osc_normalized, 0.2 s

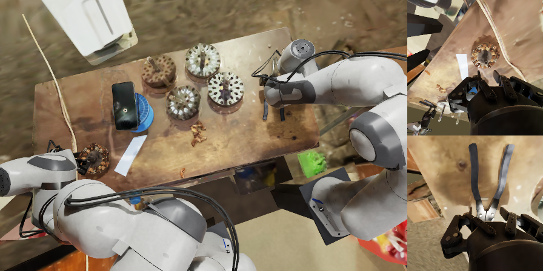R 483 -254 11, 0 -1 -100, 43 90 0, 80. L 485 527 145, 17 -22 -96, 78 63 -1, 43. Camera 241 167 1133, 15 -6 -99, -39 -92 0

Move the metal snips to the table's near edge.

[0.000, 0.000, 0.000, 0.000, 0.000, 0.000, -0.72, 0.000, 0.000, 0.000, 0.000, 0.000, 0.000, 0.03]
